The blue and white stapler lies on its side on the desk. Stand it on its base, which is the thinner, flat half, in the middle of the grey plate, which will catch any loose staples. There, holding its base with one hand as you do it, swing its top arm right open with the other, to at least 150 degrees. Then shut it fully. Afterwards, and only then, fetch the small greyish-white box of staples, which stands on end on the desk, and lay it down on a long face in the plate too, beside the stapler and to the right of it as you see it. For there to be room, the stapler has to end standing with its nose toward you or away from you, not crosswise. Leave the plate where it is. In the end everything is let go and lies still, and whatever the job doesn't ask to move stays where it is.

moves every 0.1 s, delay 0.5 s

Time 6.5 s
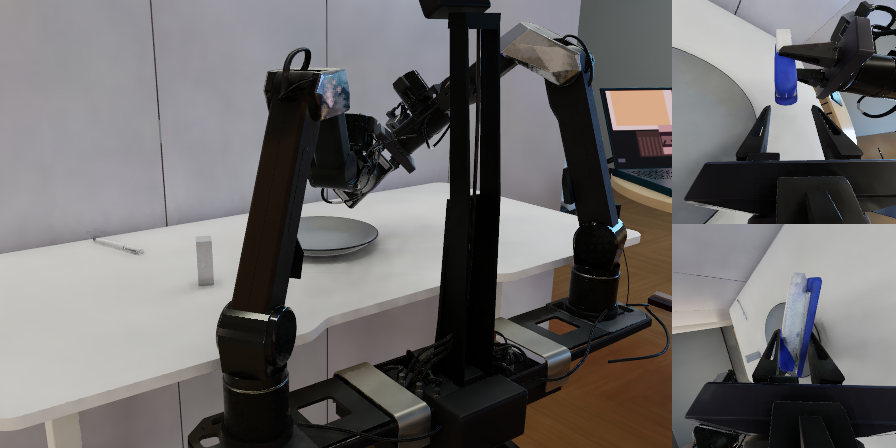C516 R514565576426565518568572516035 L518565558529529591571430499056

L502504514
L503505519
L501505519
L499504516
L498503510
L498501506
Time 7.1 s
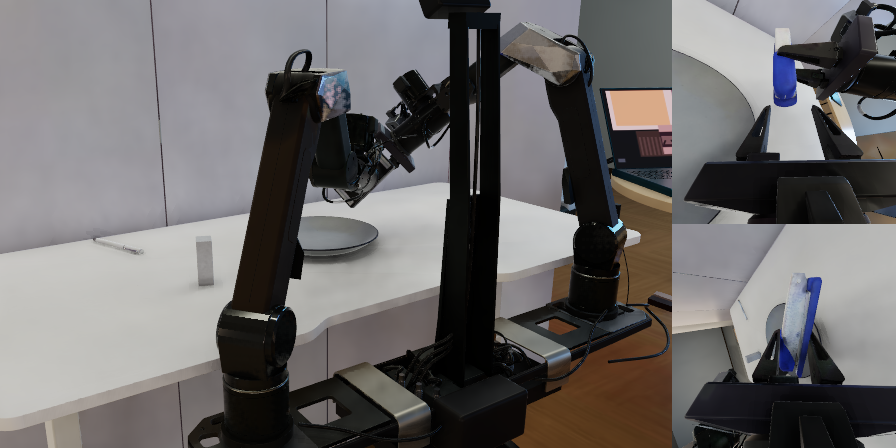C516 R514564577426565518567572516035 L519565559530528591571430499056

L499501503501499500460
L499500502501499500460
L500499501501500500460
L502497500501501500466
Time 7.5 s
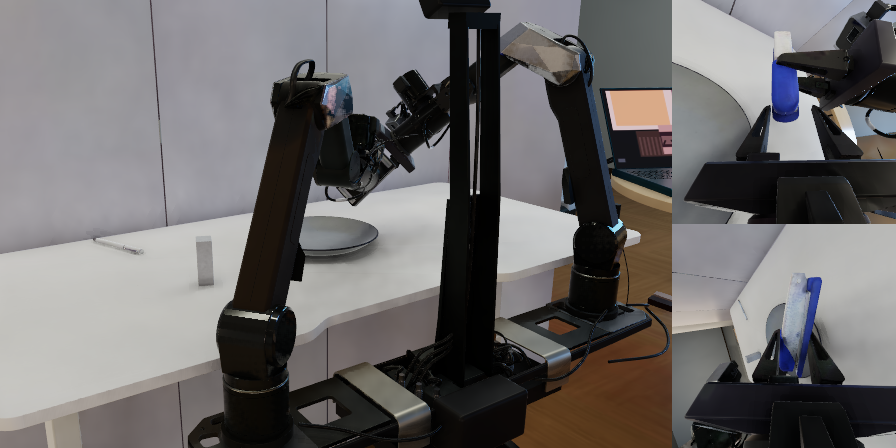C516 R514564577426565518567572516035 L520566566530528591571430499056

L501497500501501500466
L501497500501501500466
L501497500
L501497500
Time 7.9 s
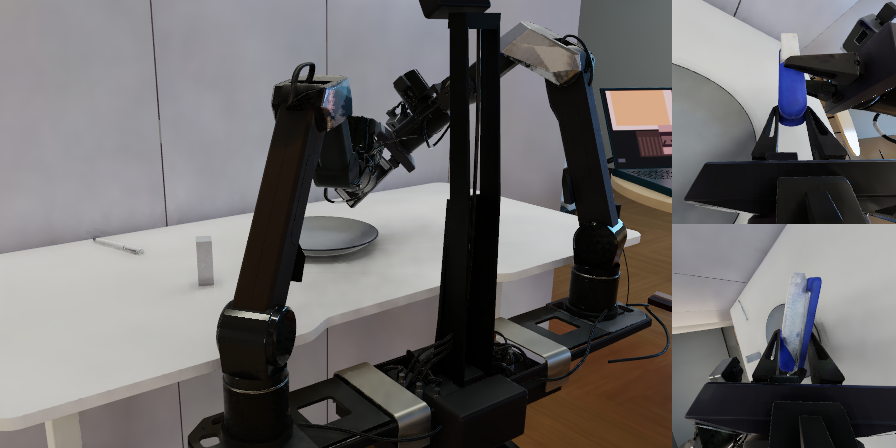C516 R514564577426565518567572516035 L519567567528529591571430500035

L501498500
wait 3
R500500499500500499531
R500500499500500499531
R500501499500500500525
R502503499500501499507 L498498500
R502502500 L498498500
R502502500 L499498501
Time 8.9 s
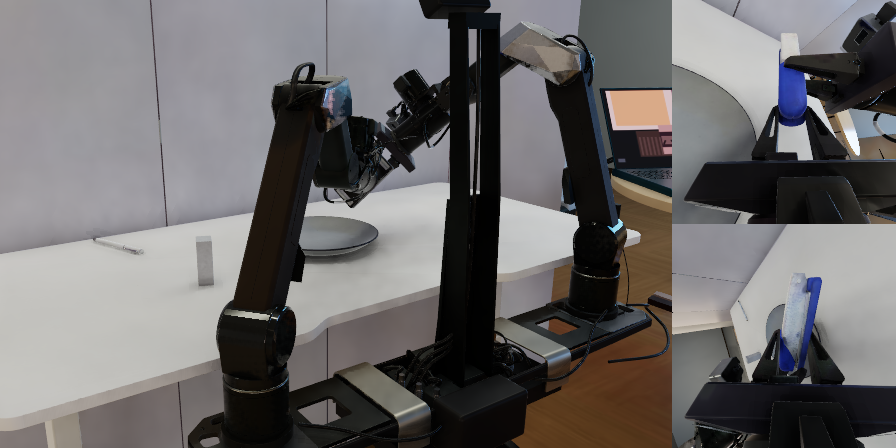C516 R514564577426565519567572516037 L519567567529529591571430500035

L499498501
L499498500
hold
R506495499
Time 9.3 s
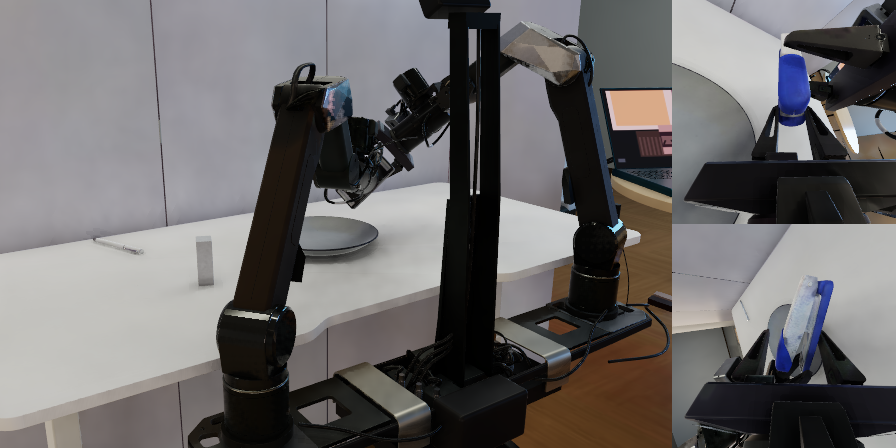C516 R513563577426564519567573517064 L519568567530529591571430499035

R512489498
R524473496504497500500
R534462495509494500500
R524458500519487499500 L495502501499501503490
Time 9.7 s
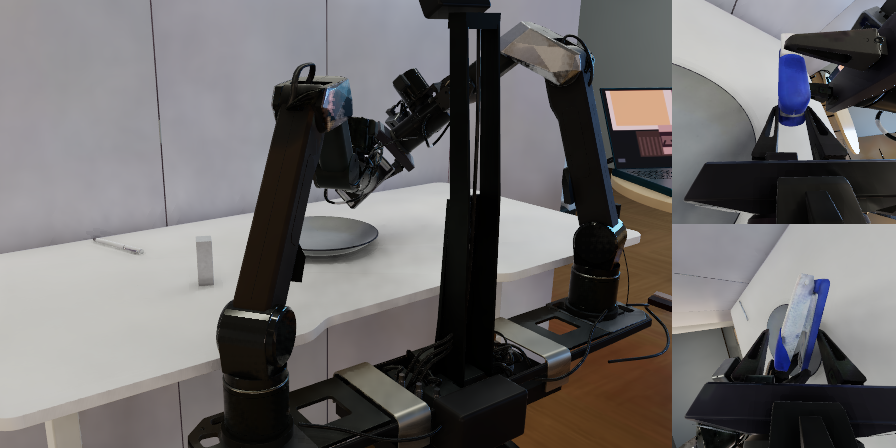C516 R513564577426565519567572516064 L519568567530529591571430499035

R510460505528481498500 L491504501498503507490
R496474504528477497500 L478510500495508515490
R490483501526476496500 L468513499494513521490
R481493497524473496488 L460515496494516523490
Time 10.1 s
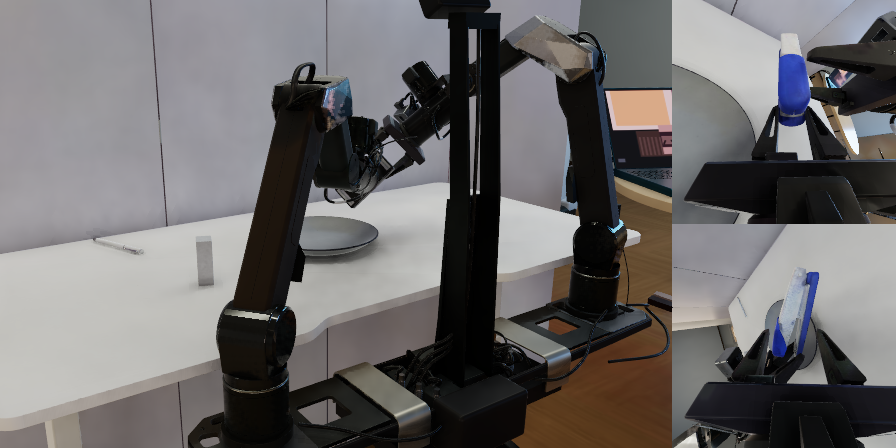C516 R520559575427566519568570520064 L519567567529529591571430499035

R475502493522471496488 L458516492494519524490
R468513487518468497493 L460516486495523522490
R465519483515467498500 L461515482496525519490
R462527478512466500500 L463514478499527515490
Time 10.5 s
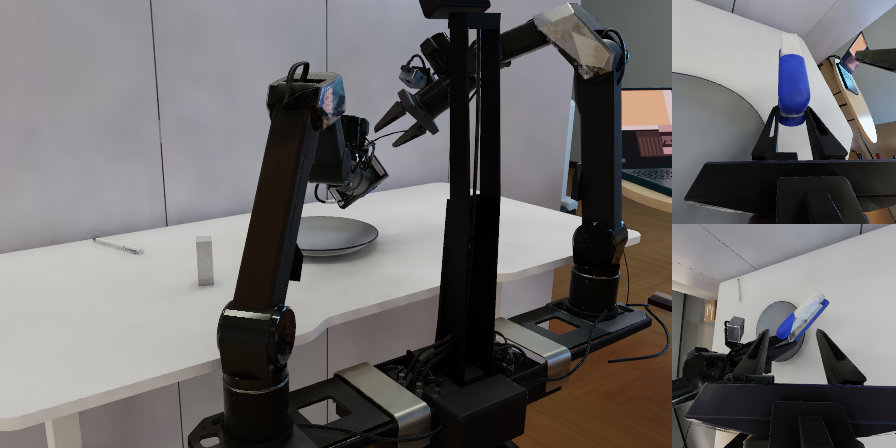C516 R524545575424562521559551563064 L515571566533538586582443494035

R461532473511465502500 L465512475501529512490
R460538468509465504500 L468513472505529507490
R460542464507465505500 L470513471508529503490
R463544465505470505500 L476518475507522500490
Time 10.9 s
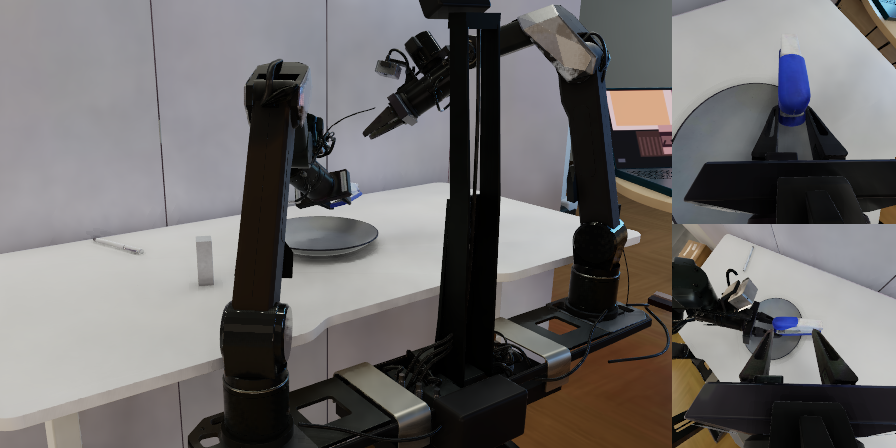C516 R514545572420560507525523594053 L500578561543556571590473466035

R467544467502475505500 L482522482506515498490
R476533476501485504500 L492520489502508498490
R484523486500494502500 L497516493497501497490
R492509493 L501508496498500498490
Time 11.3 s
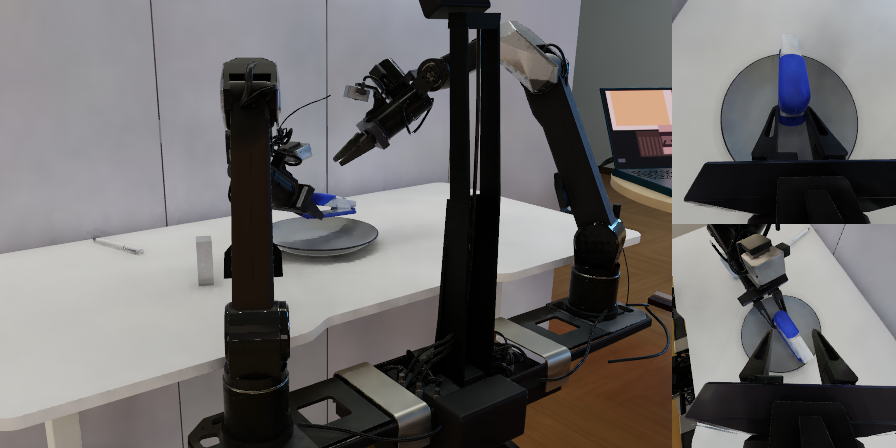C516 R499557560422558476475505597053 L488581551561559553569494427035

R497503497 L502504497
L502503498
L502502498
L502502498
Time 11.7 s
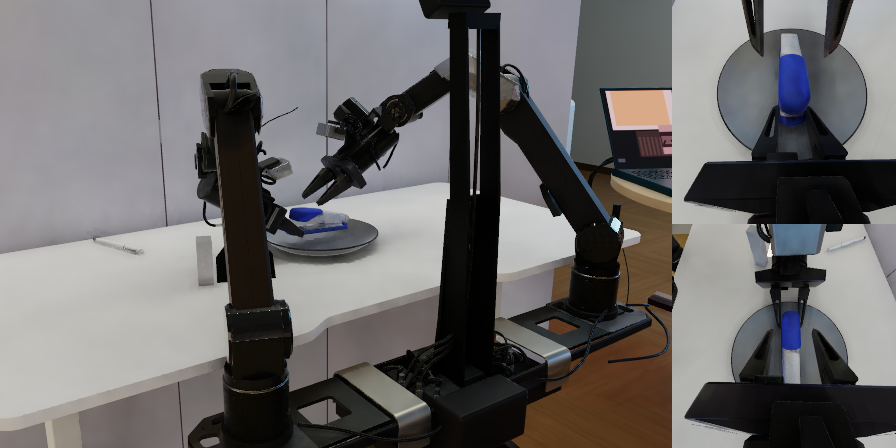C516 R488572549428555457448500586053 L482586545570555546554502416035

L501503498
L501502499
hold
hold
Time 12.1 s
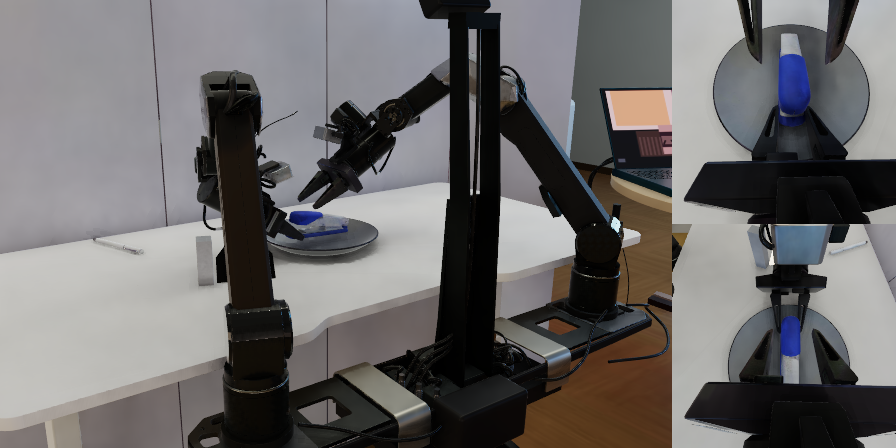C516 R486572548428554456447498585053 L482587545570555546554502416035

hold
R498504498 L499503499
R496508497 L498507499
R493516495 L498512499
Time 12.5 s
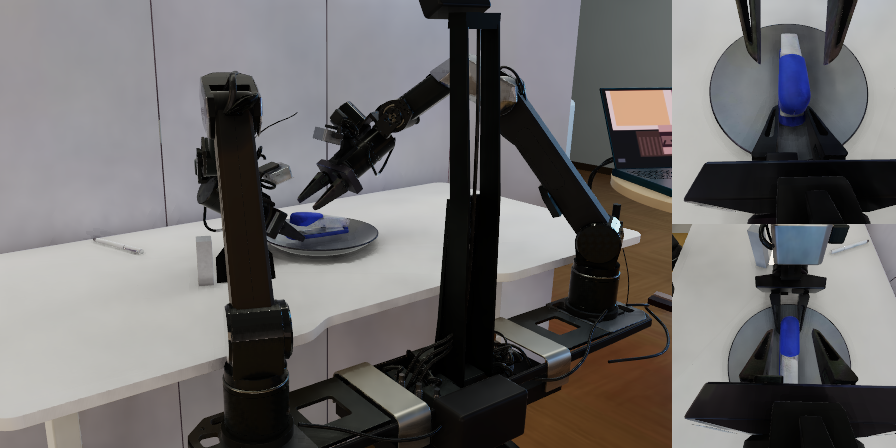C516 R486573548428554456447499585053 L482588545570555545554500416035

R490523493 L498515499
R490525493 L498512499
R491523493 L498509499
R493517495 L499506499499500501514
R494513496 L499506499498500501507
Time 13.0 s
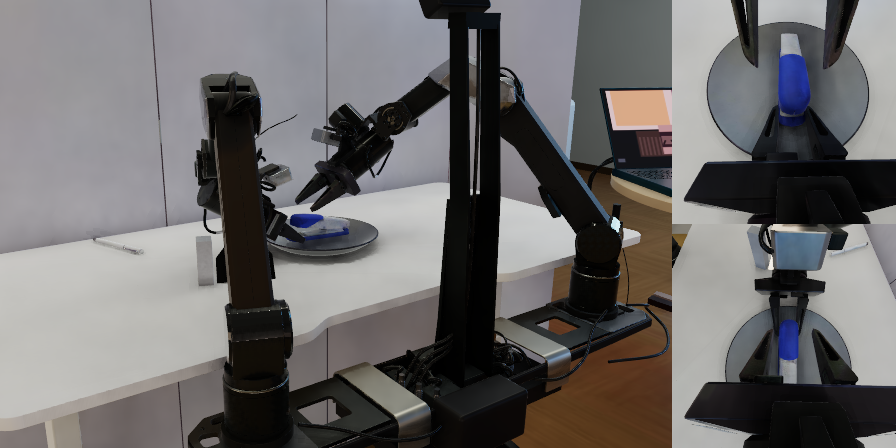C516 R485574547428553456447498585053 L482589544571555545554500416035

R497508498 L499506499498500500505
R498506499 L499506499
R499503501501500499470 L498507499499499501460
R500502501501500499470 L498505499499499501460
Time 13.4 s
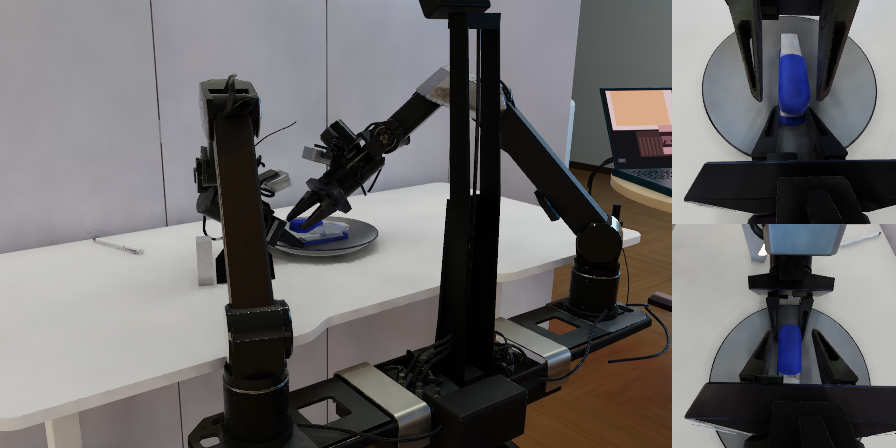C516 R481582545428554456447499585053 L482591544571554545553501415035

R500501501500500500483 L499505498498500501466
R500500501501500500493 L499505498498500500466
R500500501501500500493 L499505498498499500466
R500500501501500500493 L499505498
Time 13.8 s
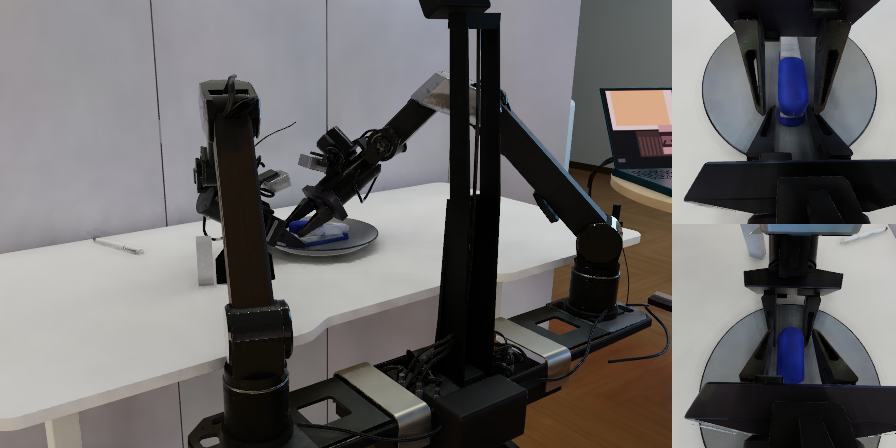C516 R479585544428554455447499585047 L482591545571553545553501415038

L500503498
L499502498
L500502498
L500503498
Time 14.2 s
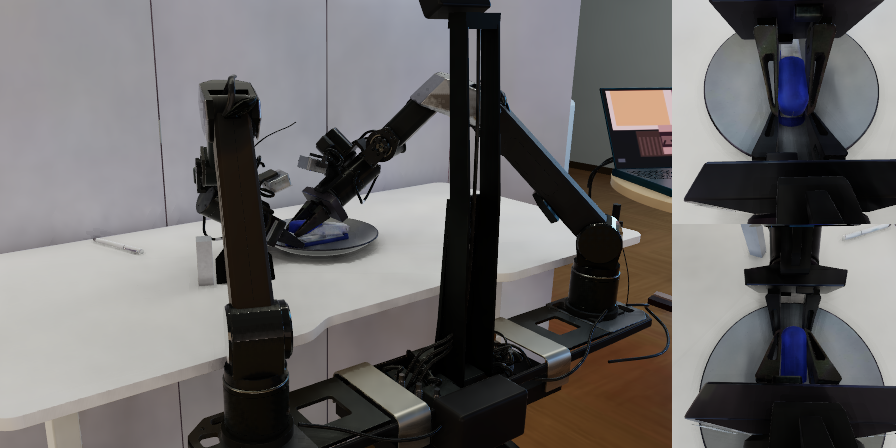C516 R480585544429554455447500585030 L482591545571553546553502415035

L499502499
L499503498
L500502498
L500502499
L499502499
L500502499
L500502499
L500502499
L500502499
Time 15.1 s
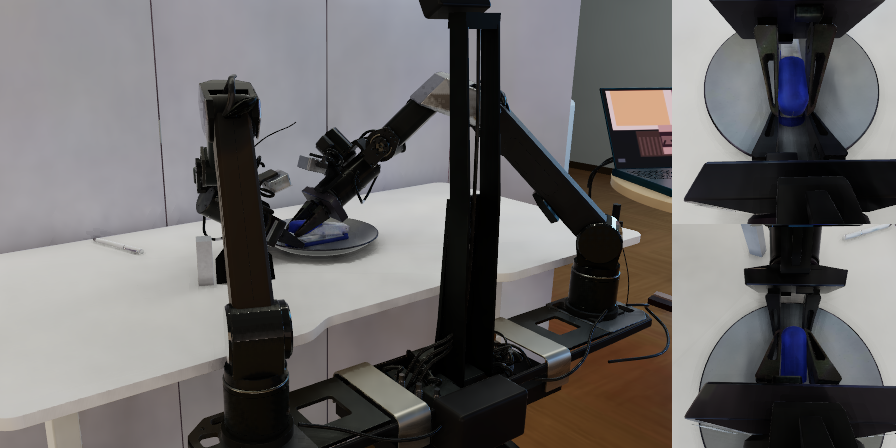C516 R480585544429555455446499584030 L482591545571553546553502415035

L500502499
L500502499
R500497500499500502490 L500502499
R501495500498500503490 L500502499
R502485502495500508490 L500502499
R504476504492500512490 L500502499
R511466508494500509490 L500502499
R517458512498501504490 L500502499
R525456518 L499502499
R529461521 L498502500
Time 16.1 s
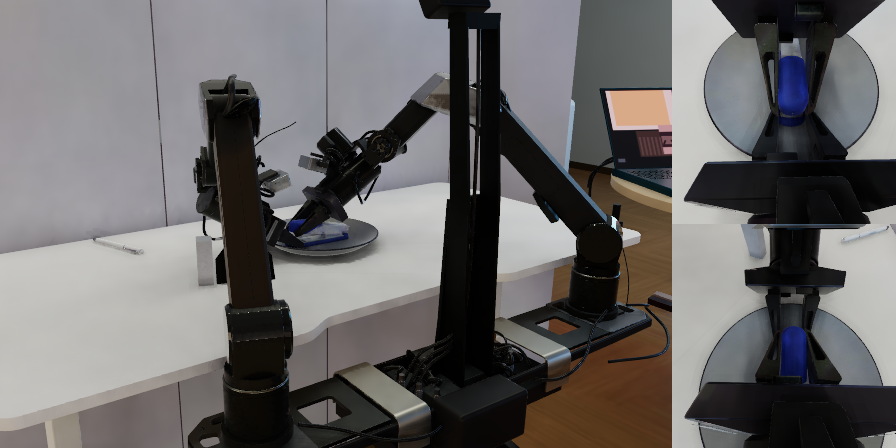C516 R480585544428552455446499584030 L482591545571554546553502415035

R532471524 L498502500
R534478526 L498502500
R536487528 L498502500
R538493528 L498502500
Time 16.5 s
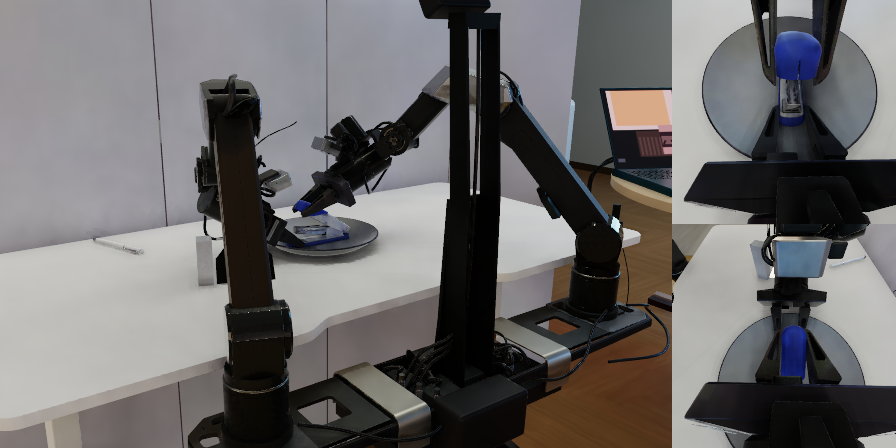C516 R484574546424543452446499584030 L482591545571554545553501415035

R538502528498502500490 L498502500
R537508527 L498502500
R534517525 L498502500
R531524523 L498502500
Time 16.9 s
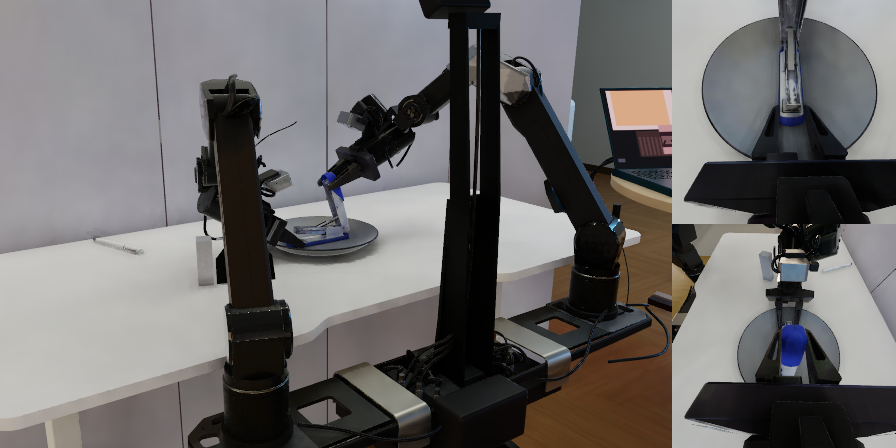C516 R496565554424542451446498584030 L482591545571554545553501415035

R526531520 L498502500
R522536517498502499490 L498502500
R515534512498502498490 L498502500
R510530508499502498490 L498502500
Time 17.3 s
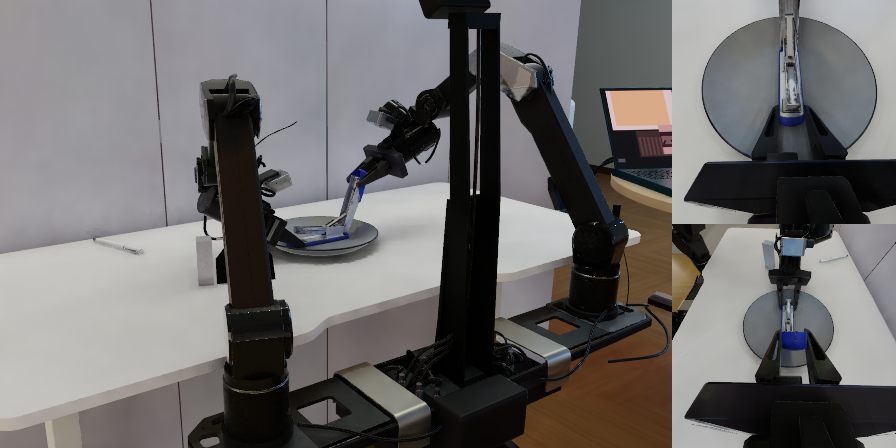C516 R510567563423542451445498584031 L482591545571554545553501415035

R505520505 L498502500
R502515503 L498502500
R501510502 L498502500
R501508502 L499502500
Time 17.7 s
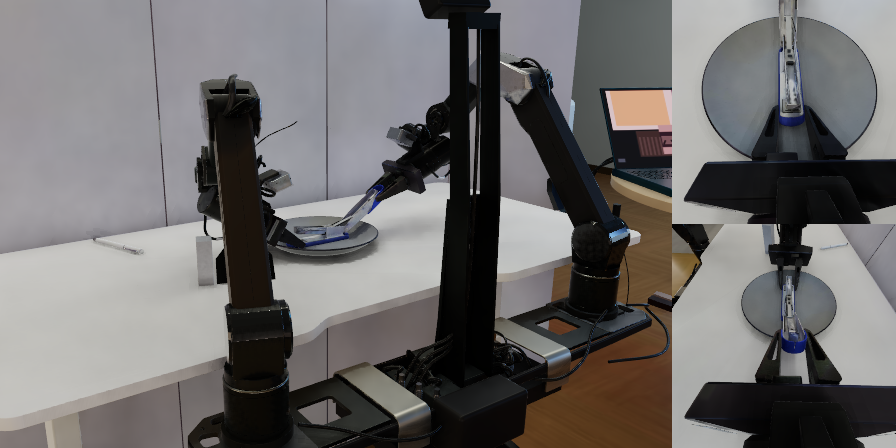C516 R519576569422540451446498584031 L482591545571554545553501415035

R500506502 L499502500
R500506502 L499502500
R500506502 L499502500
R500506502 L499502500
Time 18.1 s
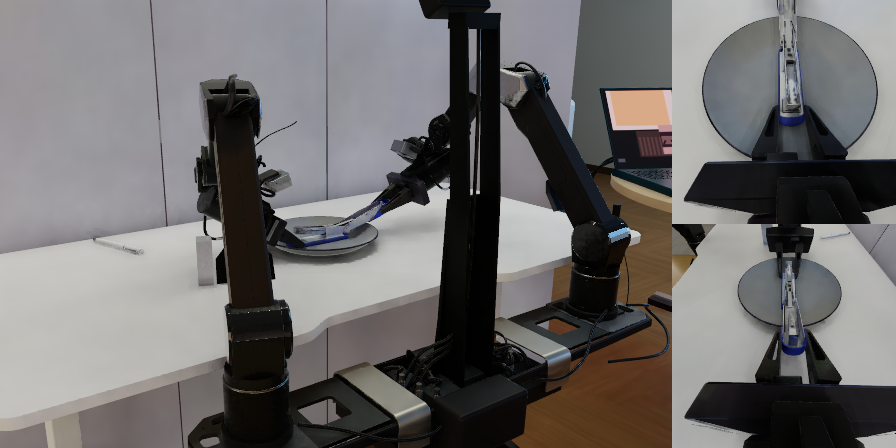C516 R521581570422539451447499585030 L482591545571554545553501415035

R500506502 L499502500
R500505501 L499502500
R500503501 L499502500
R501503501
R501503501 L500502500
R501503501
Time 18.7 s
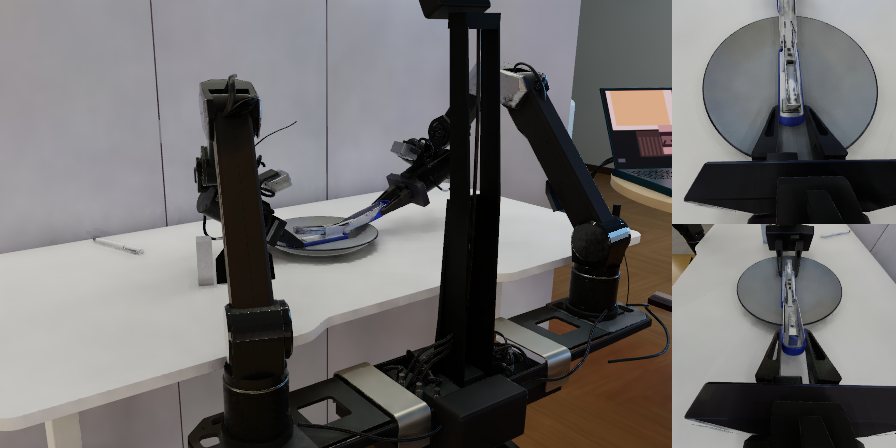C516 R521582570422539451447499585030 L482591545571554545553501415035

R501503501
R501503501
R501503501
R501503501
R501503501 L500502500
R501502501
R500500501501500497490
R500498501502500496490
R497488498506500489490
R495477497511500484490
R486463491510500487490
R478452485507500492490 L500502500
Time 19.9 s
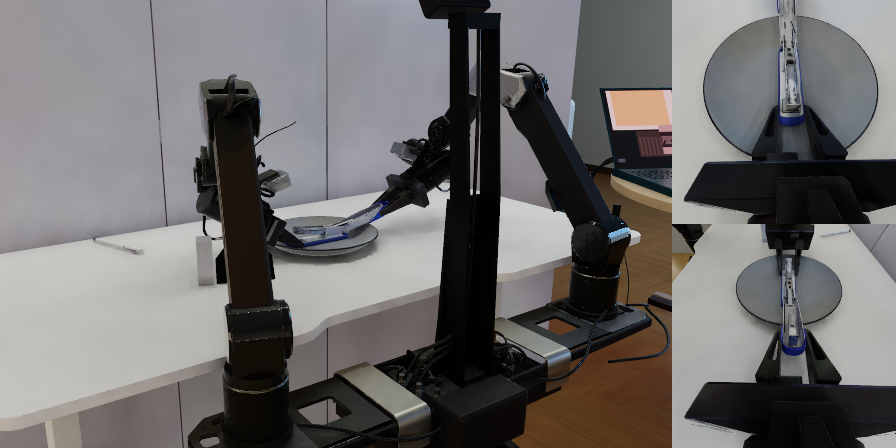C516 R520582570422540451446499584030 L482591545571554546553502415035

R469451479 L501502500
R461451472499498505490 L502502500
R456462466497497509490 L505502501
R454471463495496510490 L506502501
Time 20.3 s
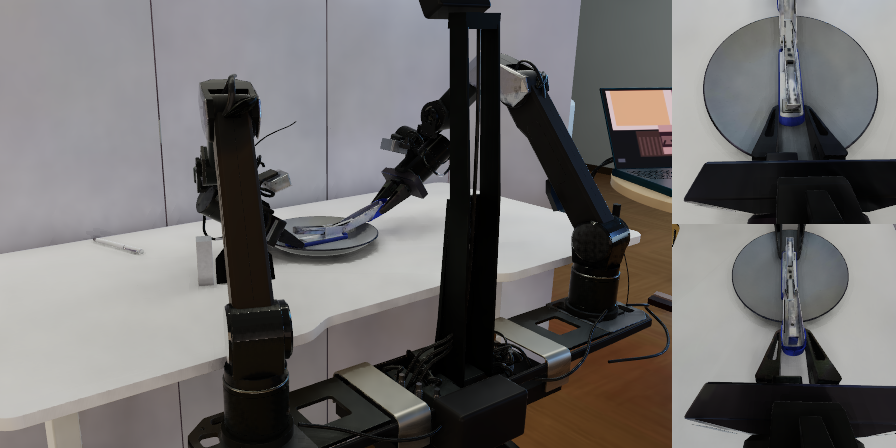C516 R520581570432560457447500585030 L482591545571554546554501416035

R456485463495496509490 L507502501
R457496463494497508490 L507502501
R461509465494497507490 L507502501
R465518467494497506490 L507502500
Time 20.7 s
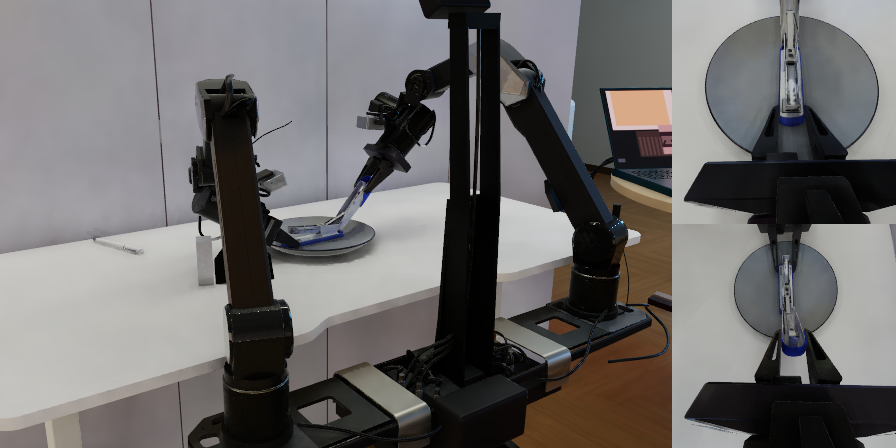C516 R510569566437568463449500586031 L480591544570554547555500417035

R472529472495498503490 L507502500
R478537476496498501490 L507502500
R486540482496498499490 L507502500
R493541486496499497490 L507502500
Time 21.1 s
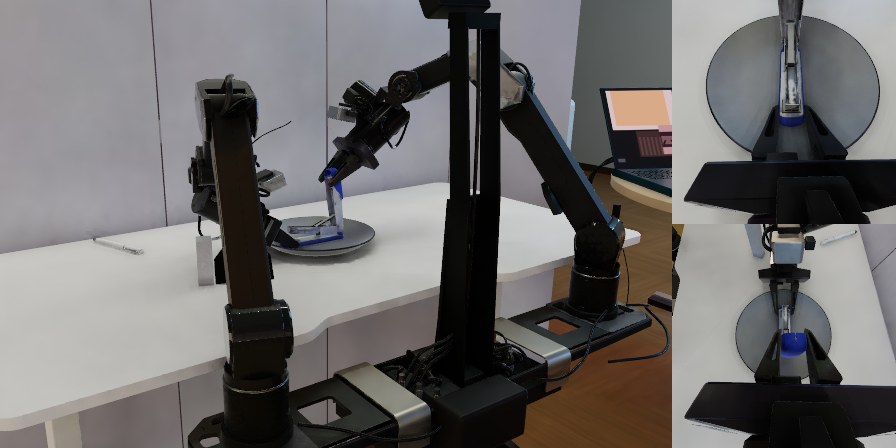C516 R493565555430560460449497586032 L480591545570554547555501417035

R499532492497499496490 L507502500
R503525495497499496490 L507502500
R505516497497500497490 L507502499
R506511498497500497490 L506502499
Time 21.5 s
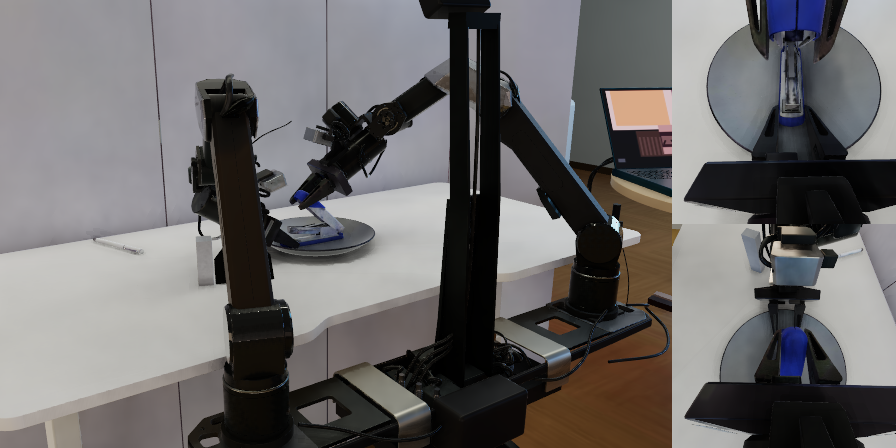C516 R480575546427553458447494585031 L480591545570554547555502416035

R506507498497500497490 L506502499
R506505498497500497490 L506502499
R506504499497500497490 L505502499
R506503499496500497490 L505502499
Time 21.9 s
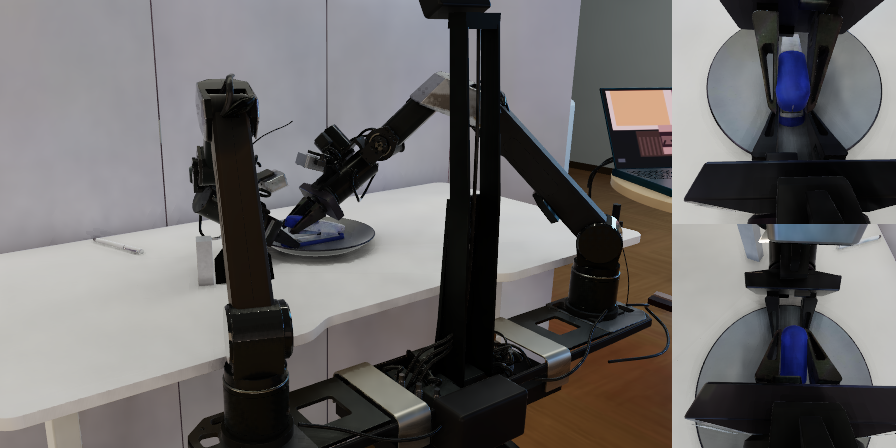C516 R478584544427553457447495584031 L480591545570554547555502416035

R506503498496500497490 L505502499
R506503498497499497490 L505502499
R505502499498500498490 L505502499
R504502499 L504502499
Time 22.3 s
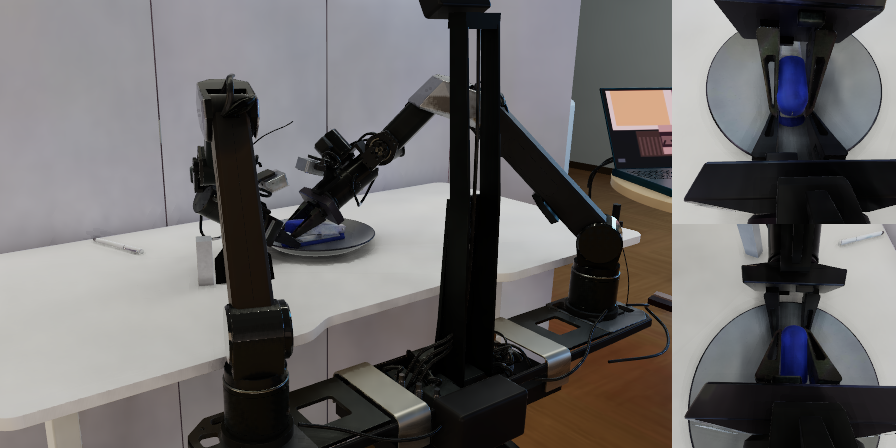C516 R478586544427553457447495585031 L480591545570554547554502416035

R503502499 L504502499
R502502499 L504502499
R502502499 L503502499
R502502499 L503502499
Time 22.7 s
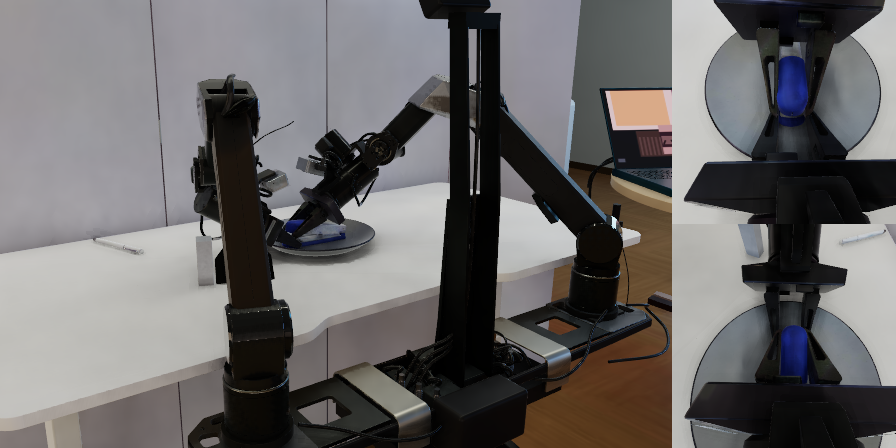C516 R478586544427553457447496584031 L481591545570554547554502416035

R502502499 L504502499
R502502499 L503502499
R502502499 L503502499
R502502499 L503502499
R502502499 L503502499
R502502499 L503502499
R501502499 L503502499
R501502499 L503502499
R501500499 L501502500
R500499500 L500502500
R500499500499499499528
R500499500499499499528 L500502500
R495494499501499503519
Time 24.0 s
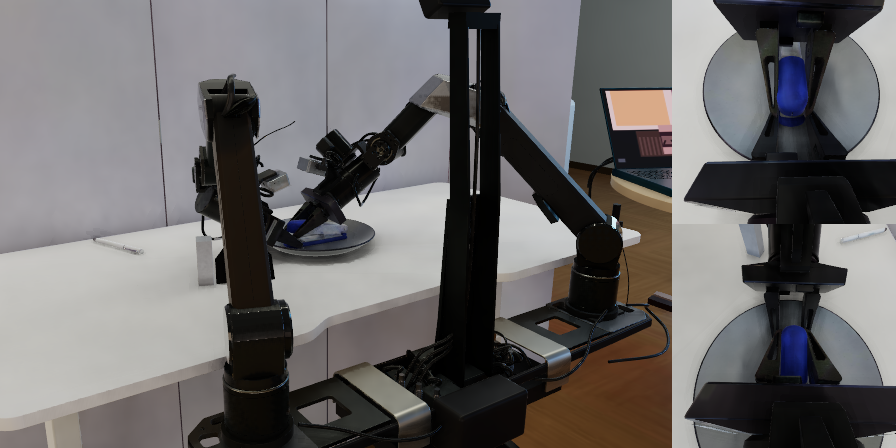C516 R479586544428553456447497585031 L481591545570554546554501416035

R490488497503498506500
R490486497503498507500
R490485497503498507500
R493488498502499505500
R499484502501500503500
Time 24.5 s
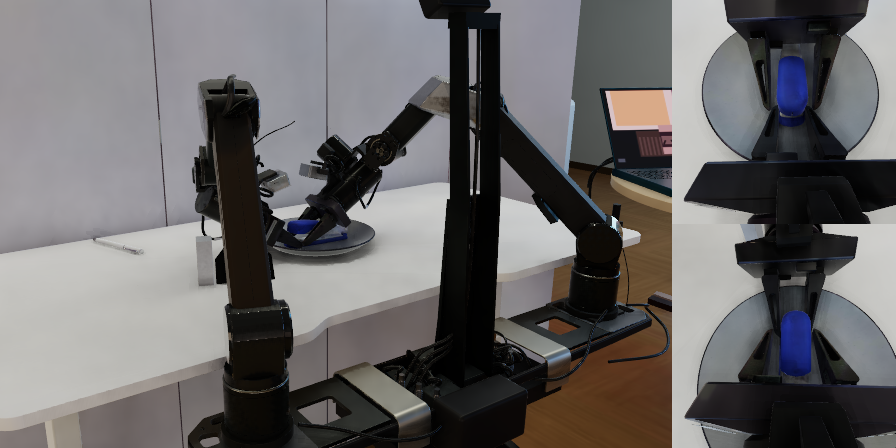C516 R482590545431557455448504585056 L481591545571554546553501415035

R504480505501501502500
R519467514501504502500 L500500500
R533458523500506501500 L500499500
R547462527499511501500 L500492500500499500490
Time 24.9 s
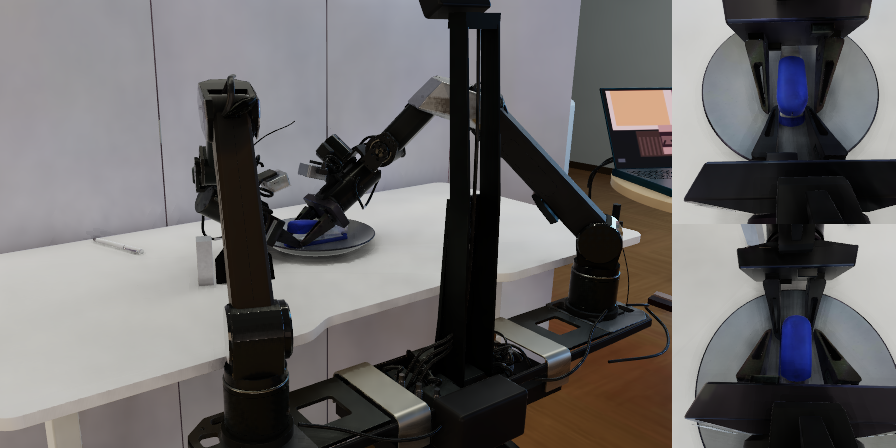C516 R480589544430556455447502585058 L481591545571554546553501415035

R554472526499516502500 L501486500500497500490
R556483521499520502500 L503482498501490500490
R554486518500522503500 L505479498504484501490
R557485515500524506500 L509479496506481502490
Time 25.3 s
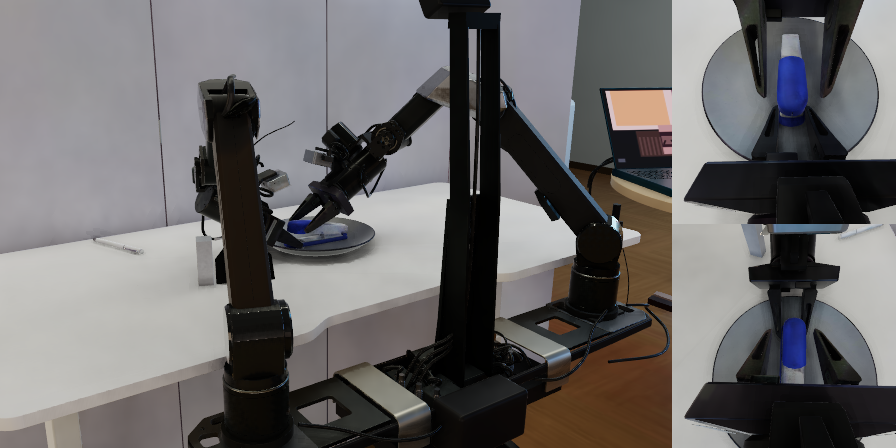C516 R482583545429555457448500585058 L481591545571554546553501415035

R561484516500525509500 L512479496507480502490
R563484513501525510500 L517479495508477501490
R561485511501524510500 L520479495508474501490
R546488506501517508500 L524479496508475501490
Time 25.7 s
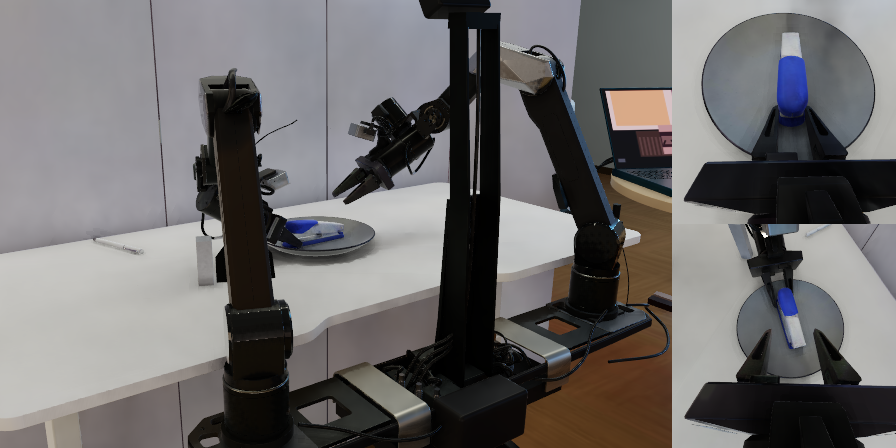C516 R504571556419553475470501596058 L481591543565557551564495423035

R531492503501511506500 L525479498508476500490
R514496501501506503500 L526479501508478500490
R506499501 L527479502507479500490
R501498500 L529480505507478499490
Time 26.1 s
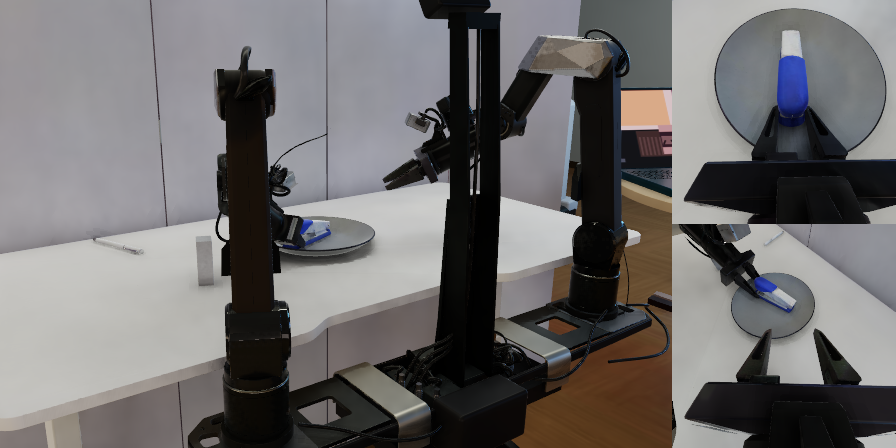C516 R527566562410544504505500600058 L481591541538559571589498455035

L530481508507477498490
L531481512507476498490
L531481514507476498490
L529484516507480497490
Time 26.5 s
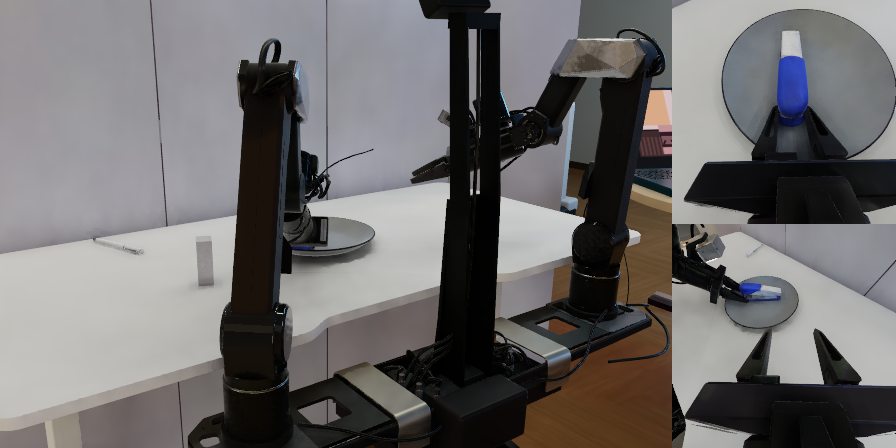C516 R537563563409538517519499598058 L484591539500559581600502498035

L526488517506484497490
L520494515505492497490
L517499513505500496490
L513498510505502495490
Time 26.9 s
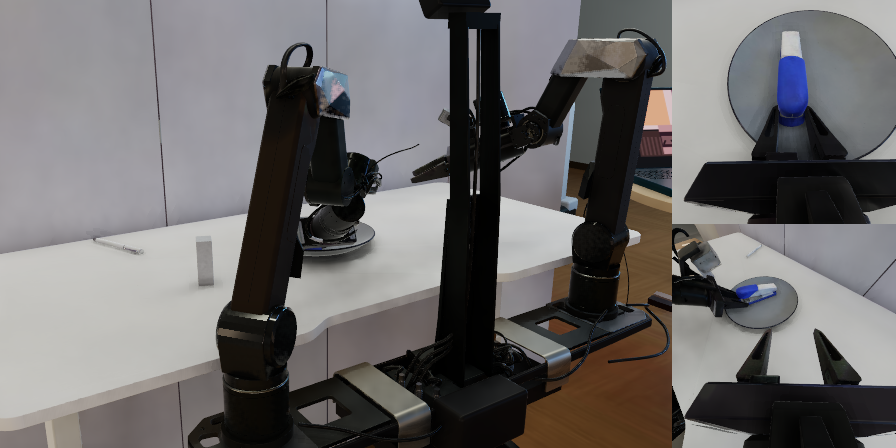C516 R537563563409538518519499598058 L489591537464558573591505541035

L512496508504503495490
L512496506503503495490
L512496506503504495490
L512495506503504495518
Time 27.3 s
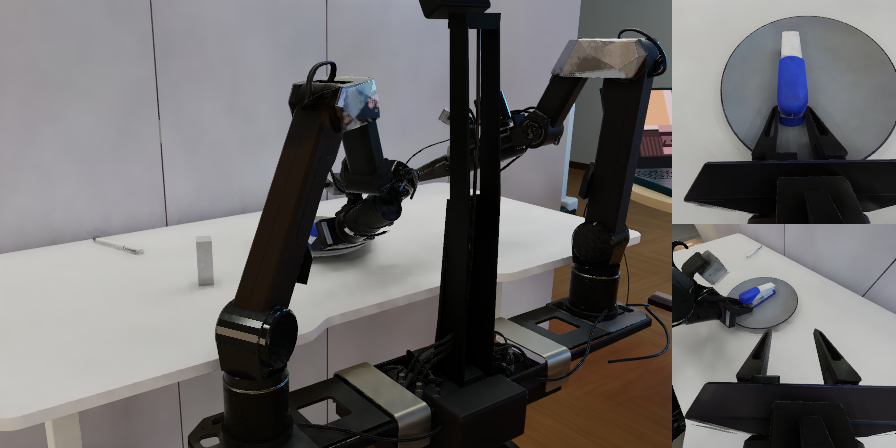C516 R538563563409537518519499598058 L493591540447555565579506561035

L512495506502504495518
L512495506502503495515
L512496506502504495500
L509495504502503497500
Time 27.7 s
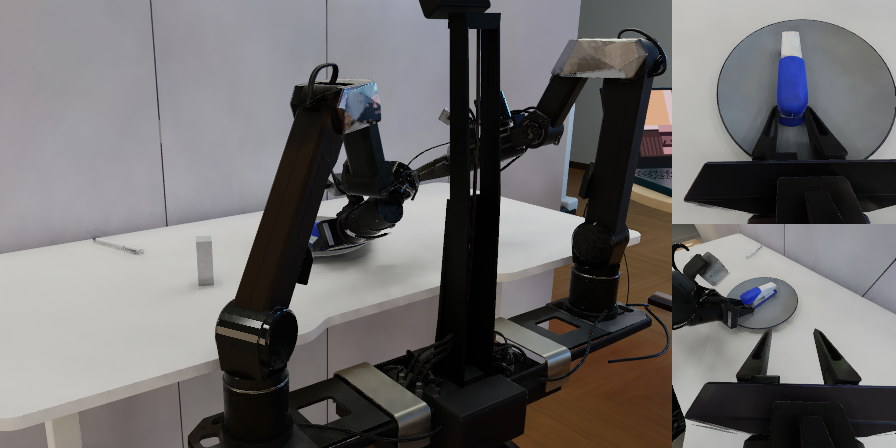C516 R538563563409537518519499598058 L493591541446553565579504561035

L506495503502501498500
L504496502
L502495502
L500494501
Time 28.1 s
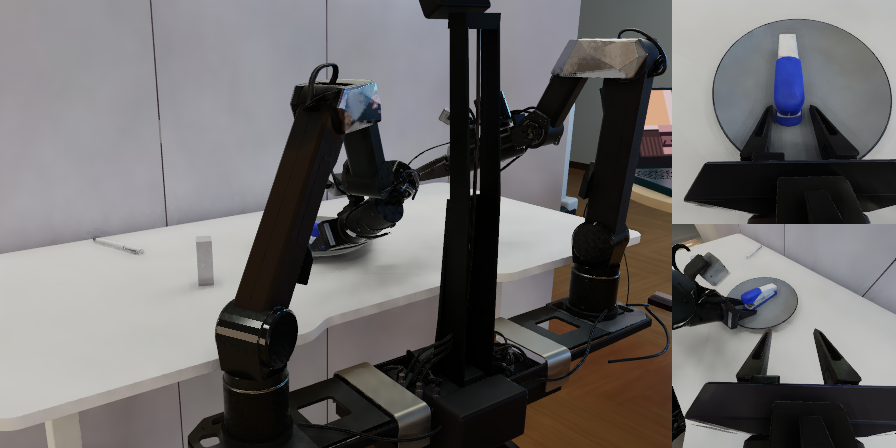C516 R538563563409537518519499598058 L494591541448554566580502560051

L500495501
L500496501
L500496501
L499496501
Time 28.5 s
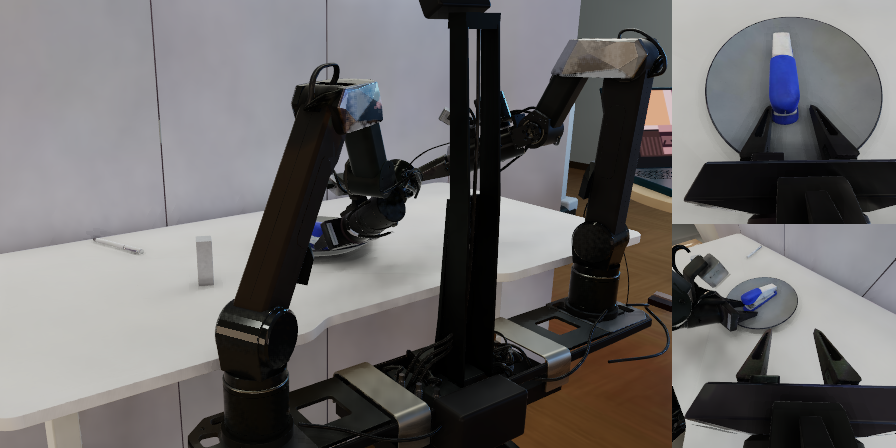C516 R538563563409537518519499598058 L496591542450554567581501559051

L499496501
L499496501
L500498501
hold
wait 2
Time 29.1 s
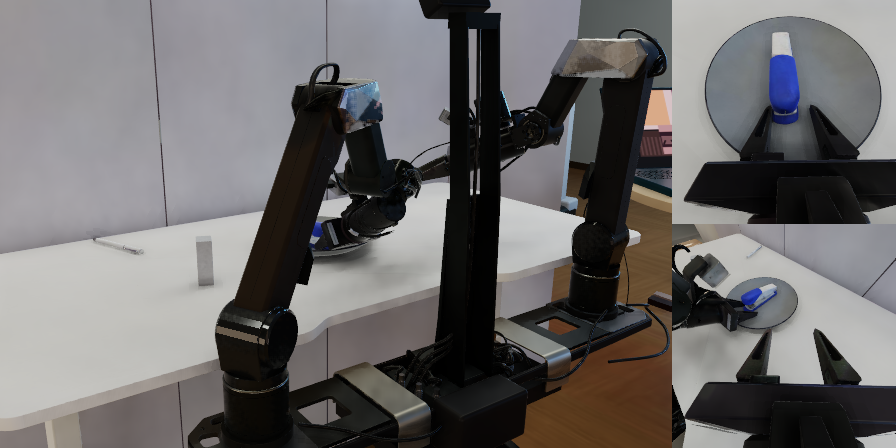C516 R538563563409537518519499598058 L496591542450555568581501559051

L502494495499501500500
L504488491
L496474479495505495500
L487463470491509492500
L465457465492512490500
L451460464493514488500
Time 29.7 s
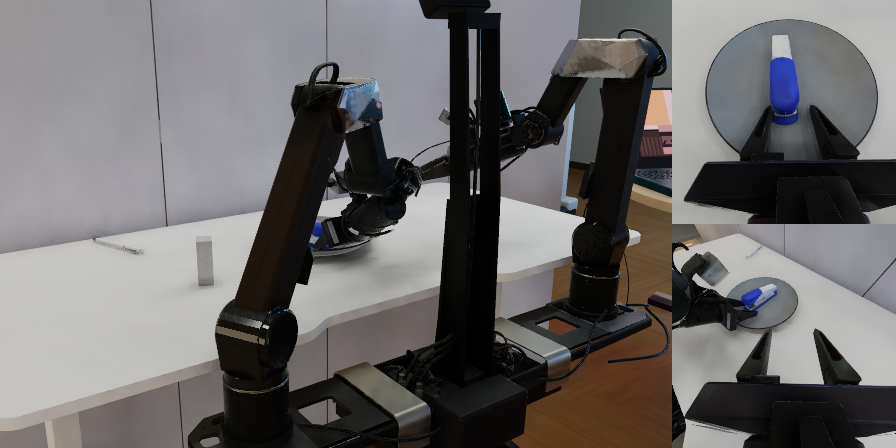C516 R538563563409537518519499598058 L496590542450554568581501559051

L440464460498512489513
L440466459502511492513
L443470456507508496506
L444472455509505499500
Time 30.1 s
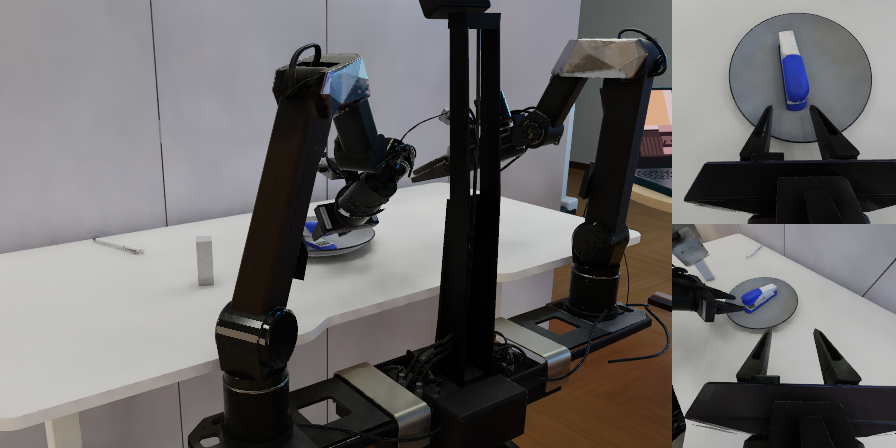C516 R538563563409537518519499598058 L494583533462565566587502549051

L449477453511503503500
L453480453512500506500
L462490455511498508500
L468498458510496509500
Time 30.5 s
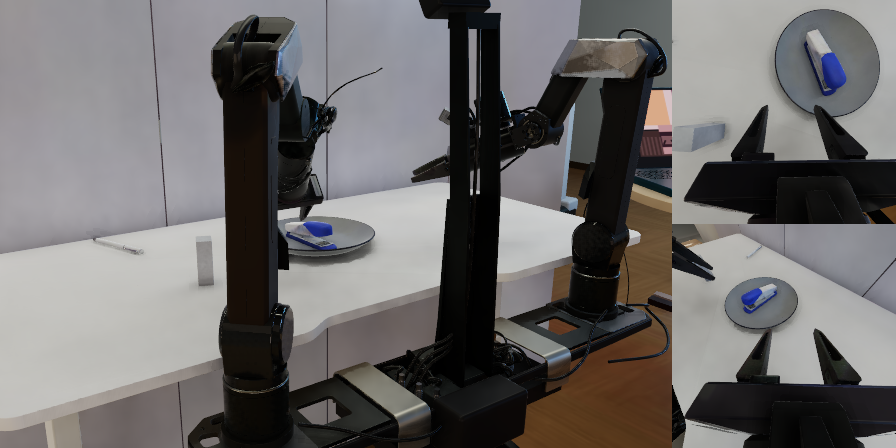C516 R538563563409537518519499598058 L474572519485573567595493529063

L481507471506497506500
L490511484503497503500
L497509494
L499505497
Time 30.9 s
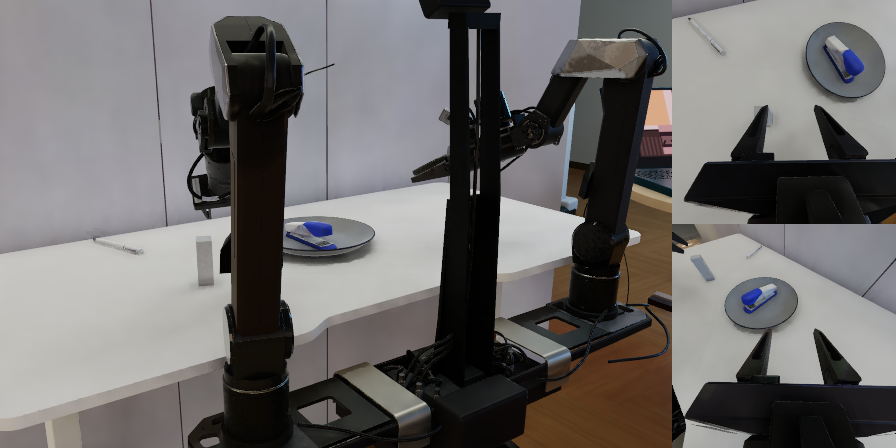C516 R538563563409537518519499598058 L456565502488563576598494520063

hold
hold
hold
hold
